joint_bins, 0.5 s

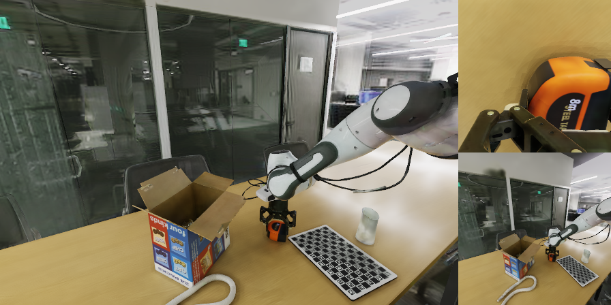R joints -25 68 27 -77 -37 136 -123, 701 -49 18, -1 0 -100, -67 -74 1, 78. Camera 62 431 608, 88 -38 -30, -40 -91 -3

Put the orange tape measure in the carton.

125 116 131 118 130 125 129 109
